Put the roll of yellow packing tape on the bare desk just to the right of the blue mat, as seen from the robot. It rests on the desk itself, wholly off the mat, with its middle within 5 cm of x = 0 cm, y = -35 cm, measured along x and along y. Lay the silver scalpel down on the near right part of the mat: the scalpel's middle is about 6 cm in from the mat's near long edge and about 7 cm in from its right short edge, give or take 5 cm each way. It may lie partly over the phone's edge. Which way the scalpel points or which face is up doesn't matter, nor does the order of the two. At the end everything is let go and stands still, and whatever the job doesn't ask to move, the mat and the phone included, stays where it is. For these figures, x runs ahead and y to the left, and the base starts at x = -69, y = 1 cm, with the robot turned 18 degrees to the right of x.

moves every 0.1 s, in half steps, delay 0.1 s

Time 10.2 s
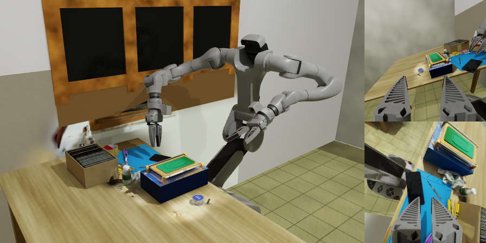C521 R466685647503593464450471419035e487620758 L563659606427537442449528581119e705611682 E500530

R475484452515468516492
R477490454518468516495
R484502460520466514492e490438410
R482490456517466514495
R480496446515466516495
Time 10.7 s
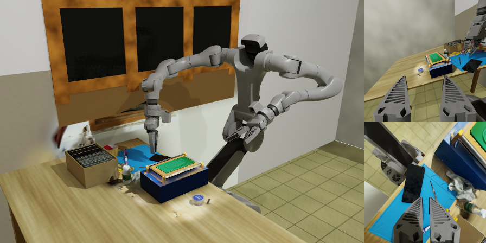C521 R463689640501599483479484404020e484610737 L563659606427537442449528581119e705611682 E500530

R486516449518468513500
R490510462511480509500
R492510472508486507500e520476446
R490520481508488507500e520480452
R491508471503490505500
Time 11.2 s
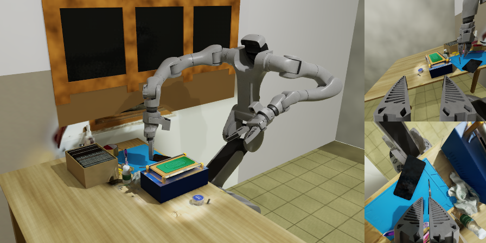C521 R460694632495600495499495400016e489604718 L563659606427537442449528581119e705611682 E500530

R497510476502492504500
R499514486503494503500
R497514492503494503500e519492472
R498512493503494503500e516490475
R495498485
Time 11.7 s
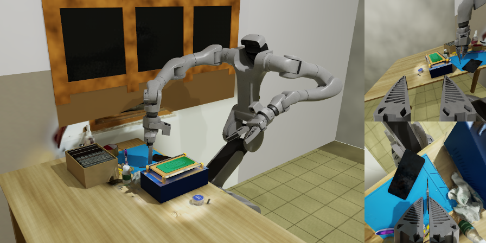C521 R460699630493600498506499400016e495604709 L563659606427537442449528581119e705611682 E500530

R497500485502496501500
R499506492
R505510494502496501500e526506475
R498508499
R500504500e508498491
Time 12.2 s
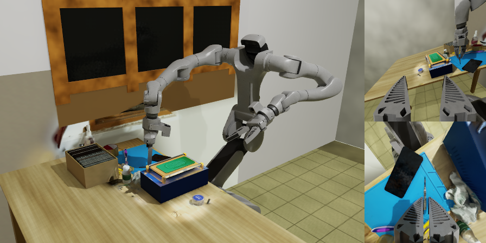C521 R459699627492600499509499400016e500605703 L563659606427537442449528581119e705611682 E500530

hold
hold
R495496496
R495496496
R500496497
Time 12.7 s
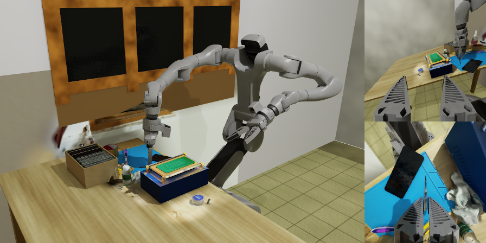C521 R459700627491600499509500400016e501605703 L563659606427537442449528581119e705611682 E500530

hold
Re504494493
Re507496492
Re507496492
R496504505e505496494
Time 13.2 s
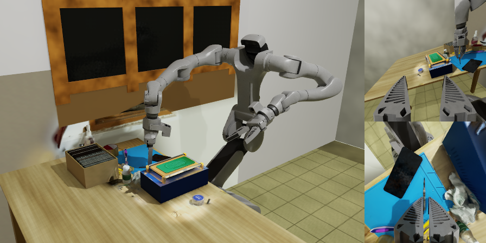C521 R459699626492600498509499400016e500605703 L563659606427537442449528581119e705611682 E500530

R499504504e505496494
R502496494
Re505494494
R499502504
R504498495
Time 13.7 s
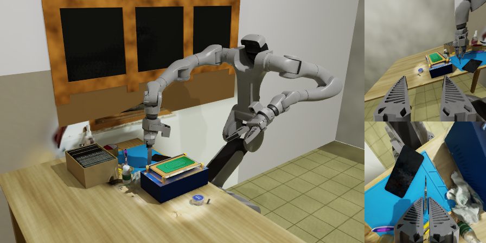C521 R459700628491600499509500400016e501605703 L563659606427537442449528581119e705611682 E500530

R501498496e505496494
hold
hold
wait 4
R506504502e499500502
R510508503503498500500e491496508
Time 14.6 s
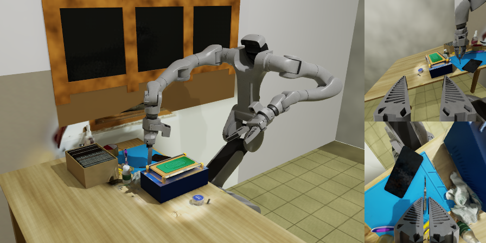C521 R460699626491600498509499400016e500604703 L563659606427537442449528581119e705611682 E500530

R508516512e488492511
R504496495e487488510
R507498498499498502500
R493504505
R490506502
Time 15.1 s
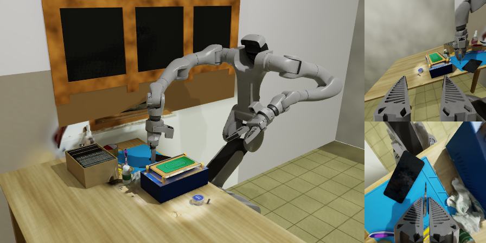C521 R463702628492600500511501401016e498603705 L563659606427537442449528581119e705611682 E500530

R493508502
R497512503
R496512505
R495508506
R495506506
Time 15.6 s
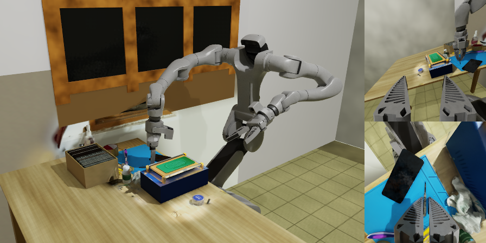C521 R463703627492600499511500401016e498604705 L563659606427537442449528581119e705611682 E500530

R495504503
R495504503
R496504505e498492499
R496504505e497492500
hold
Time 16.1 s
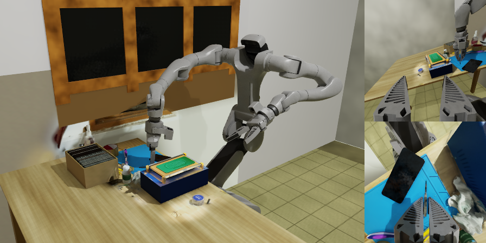C521 R462703628491600499511500401016e498604705 L563659606427537442449528581119e705611682 E500530

hold
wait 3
R499502502
R499502502500502500495
R499502502500502500495
R497500503502500501495
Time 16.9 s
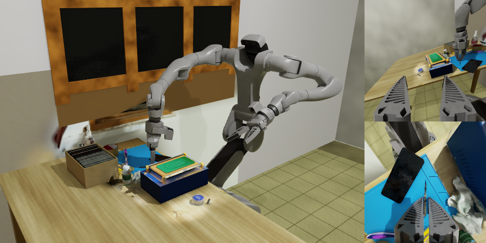C521 R462703627491600499511500401012e498603705 L563659606427537442449528581119e705611682 E500530

R496500505502500501495
R497500503502500501495
R497500503500502500495
R497500503500502500495
R499500502500500500495e504500495
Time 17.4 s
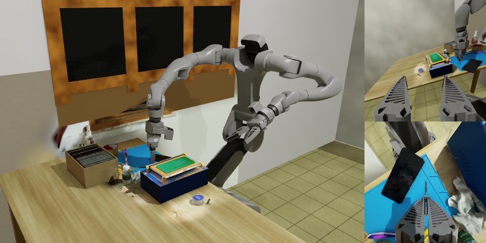C521 R462704628491600499511500401008e498603705 L563659606427537442449528581119e705611682 E500530

R500492500500500500507e500492497
R501484498
R501462496
R502448494
R502462494
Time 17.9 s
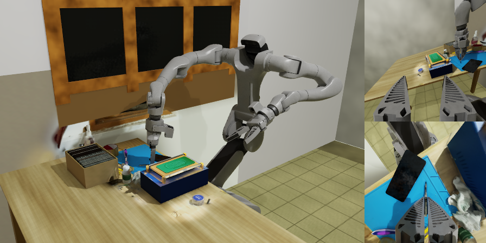C521 R462700629491600501511502401008e496600706 L563659606427537442449528581119e705611682 E500530

R501482493e497480497
R501494496e501488496
R501492490
R503496490
R504498493
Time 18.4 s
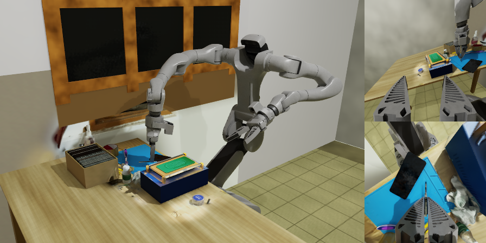C521 R462696629491600500510501401008e494596707 L563659606427537442449528581119e705611682 E500530

R502498494
R501498496
hold
hold
hold
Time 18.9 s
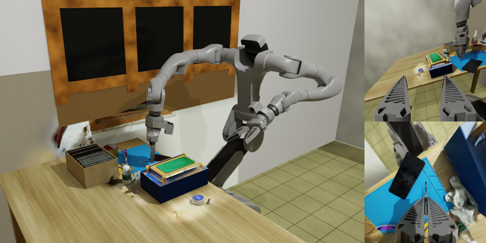C521 R462696628491600500510501401008e493596708 L563659606427537442449528581119e705611682 E500530

hold
R492498525500508500500
R480498551500518500500
R464496572502526501500
R463496574502528501500
R466496571500526500500
R467496572500526500500e470456556
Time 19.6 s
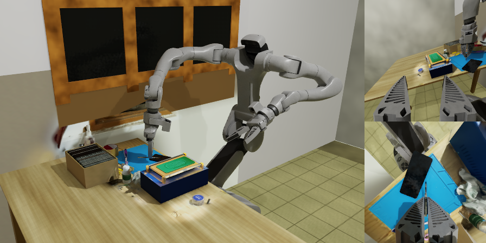C521 R458695641491600501494501400008e486590720 L563659606427537442449528581119e705611682 E500530

R467496575500526500500e474454554
R464486564500524503500
R467490566500526503500
R467496572500528500500
R469496571500526500500
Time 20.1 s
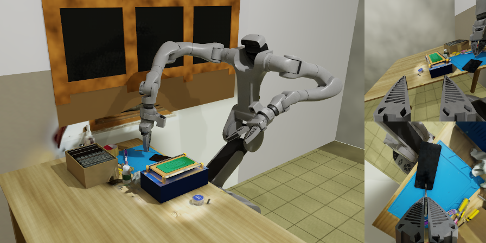C521 R452694657492600503473501404008e480583733 L563659606427537442449528581119e705611682 E500530

R469500571500528500500
R474504567500528500500
R475506560502524501500e496482536
R484504537502514501500e498482517
R487508518
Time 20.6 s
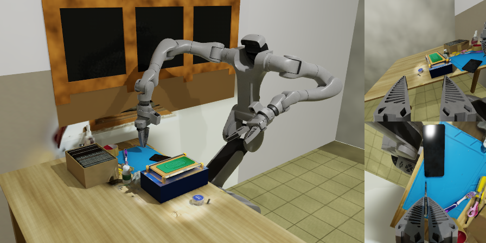C521 R446695672493600505453501412008e478580743 L563659606427537442449528581119e705611682 E500530

R491520516
R493528523500504500500
R495528522
R496524520
R496520517
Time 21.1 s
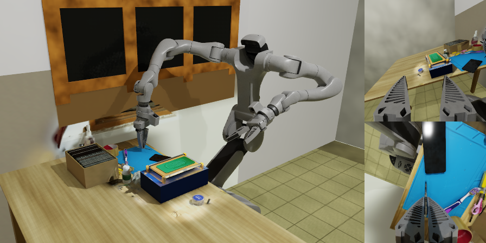C521 R445698675493600503451499413008e478580746 L563659606427537442449528581119e705611682 E500530

R494518516
R494516516
R494516516
R494516516503502500500
R494514513e500498494
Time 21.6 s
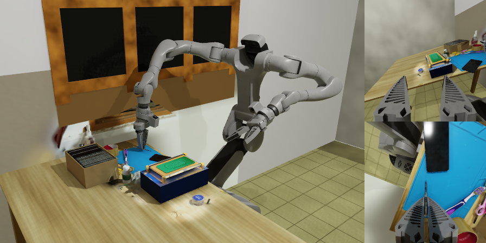C521 R444701676493600503450499413008e478581746 L563659606427537442449528581119e705611682 E500530

R497510510503500500518
R499502502502500501518
R499502502502500501511
R499502504
R499502507
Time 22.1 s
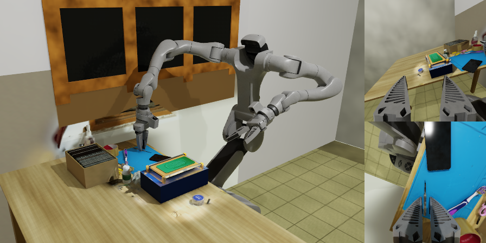C521 R444702677493600505450500413024e478581745 L563659606427537442449528581119e705611682 E500530

R498502506
hold
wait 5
R494474498498502499500
R487446494
R479446485491516498500
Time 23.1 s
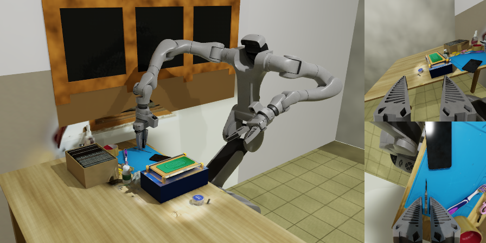C521 R443700679493600506449501414024e478581746 L563659606427537442449528581119e705611682 E500530

R474462478484530494500
R467474483484538491506
R463478482484538491506
R465482486485538493506
R466484487485538493500
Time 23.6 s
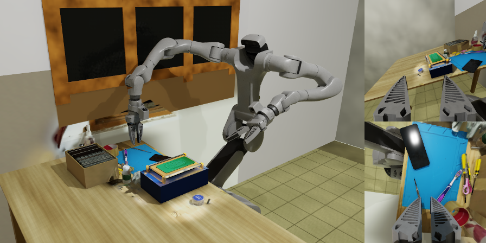C521 R436691674499600495428495431029e478580748 L563659606427537442449528581119e705611682 E500530

R466486484484538491500
R463488484484538491500
R462490486484538491505
R463492484485538493505
R461494485485538493500
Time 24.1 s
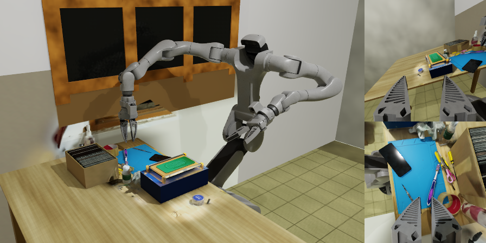C521 R427686670502598481409494459034e478584749 L563659606427537442449528581119e705611682 E500530

R459496483484538491500
R458500485485534493500
R464504487490530494500
R474504488491524495500
R487504491495512496500
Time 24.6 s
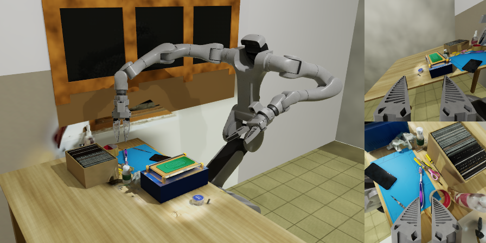C521 R417685666500595469401496487035e478588747 L563659606427537442449528581119e705611682 E500530

R490506494495510496500
R489504488494512498500
R487504491494512498500
R490502494494510498500
R491502492496508499500
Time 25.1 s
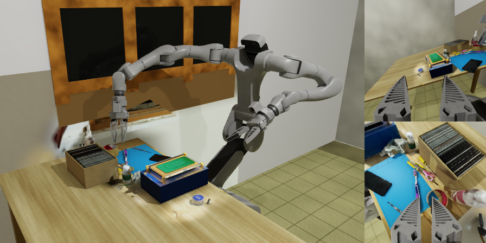C521 R414685665499594465400498498035e479590745 L563659606427537442449528581119e705611682 E500530

R491502492497508497500
R491502492497508497500
R494504492497508497500
R497504495
R498502496
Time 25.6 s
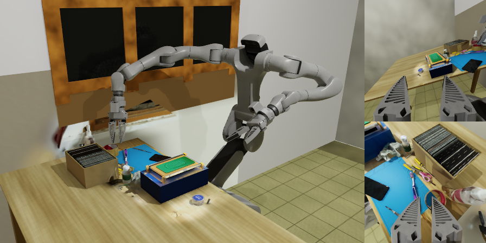C521 R412686664498593463400500504035e479592744 L563659606427537442449528581119e705611682 E500530

R501500496
R501500496
R501500496
R500498494
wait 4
R501524498
R500548497
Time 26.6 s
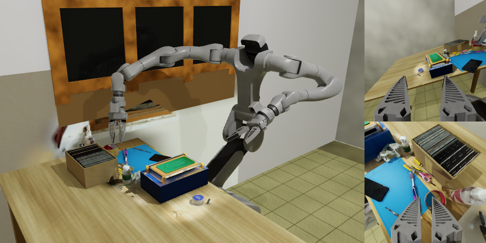C521 R412686663498593463400500505035e479593743 L563659606427537442449528581119e705611682 E500530

R503558497
R503552497
R503534497
R503524497
R501518496
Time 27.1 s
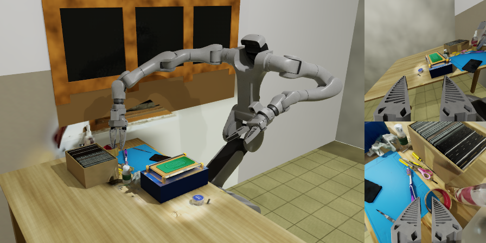C521 R412697663498593463400500505035e480599740 L563659606427537442449528581119e705611682 E500530

R501512498500498500494
R501504498500498500494
R501502498500498500488
R501502498500498500488
R503502500500500500488
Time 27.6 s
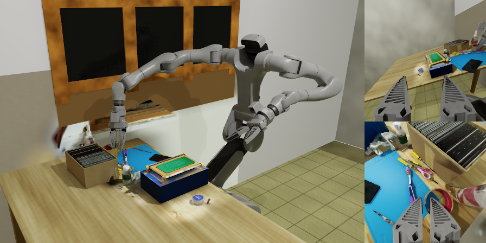C521 R412699663498593463400500505021e481600740 L563659606427537442449528581119e705611682 E500530

R502500501500500500491
R499498502500500500493
R496496499499500502495
R498498499499500502495
R498498499500500500495
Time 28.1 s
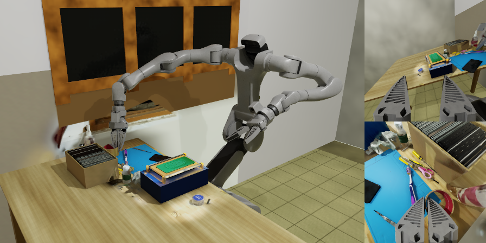C521 R412699663498593463400500504008e481600740 L563659606427537442449528581119e705611682 E500530

R498490499500500500504
R501484498
R499472502
R496464505
R496478505
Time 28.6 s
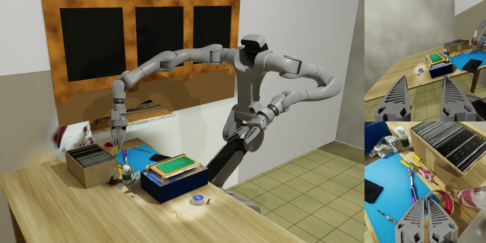C521 R412695662498592462400500504008e480598741 L563659606427537442449528581119e705611682 E500530

R498494506
R499504507
R499504507
R499502507
R500504506
R499502504
R499502504
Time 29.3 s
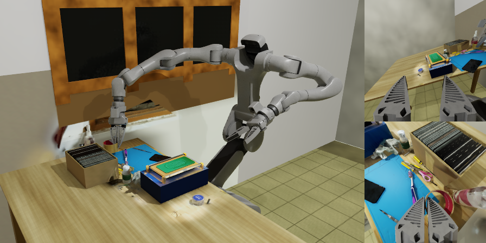C521 R412693662498592462400500504008e480596742 L563659606427537442449528581119e705611682 E500530

hold
hold
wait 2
R505500528
R510500556
R508496573
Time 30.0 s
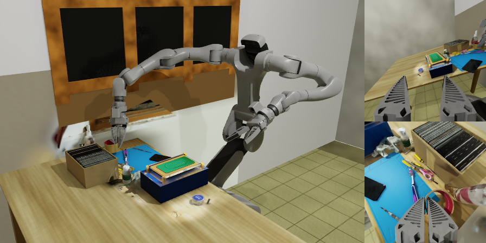C521 R413693666498593463400500504008e479595746 L563659606427537442449528581119e705611682 E500530

R508496573
R506496566
R503496545
R501506533
R502516525
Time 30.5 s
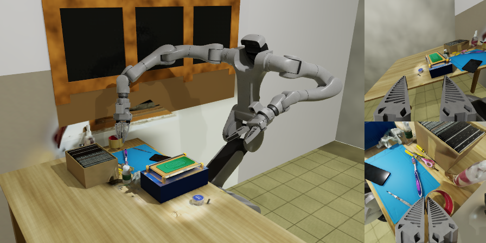C521 R416693681498593463400500504008e479592762 L563659606428537442449528581119e705611682 E500530

R502520523
R504520520
R504518517
R505516512e503516508
R503514508e503516505
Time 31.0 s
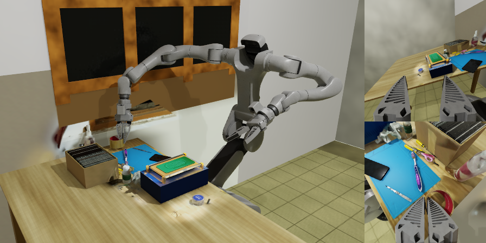C521 R416696685498593462400499504008e480593767 L563659606428537442449528581119e705611682 E500530

R508516512
R507512511
R503508508
R502510507
R503508503
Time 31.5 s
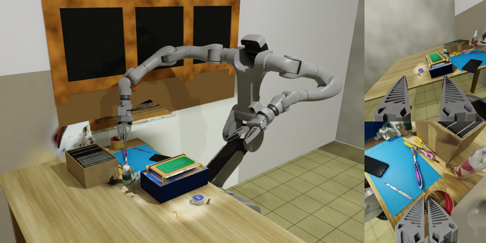C521 R416698688498593463400500505008e481595768 L563659606428537442449528581119e705611682 E500530

R503506500
R503504500
hold
hold
R500502500500500497526
R500502500500502497526
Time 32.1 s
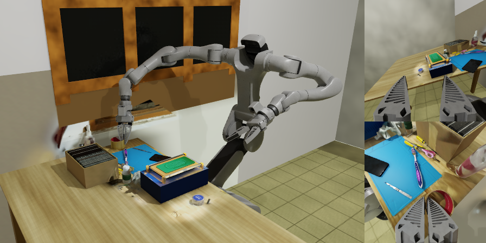C521 R416699688498593462400500504012e481595769 L563659606428537442449528581119e705611682 E500530

R501470498500502500517
R503438497
R507412495
R522406495
R525426495
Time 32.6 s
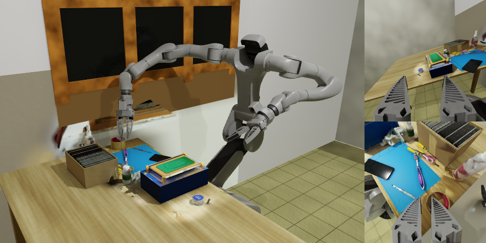C521 R419688688498593463400500505032e481591771 L563659606428537442449528581119e705611682 E500530

R520450498
R510476501
R499490502
R496496502
R496498502
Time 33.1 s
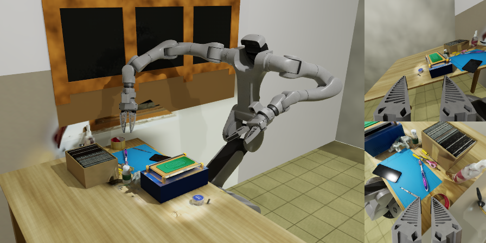C521 R423680687498593462400500505032e482587775 L563659606428537442449528581119e705611682 E500530

R496498502
R496498502
hold
hold
hold
hold
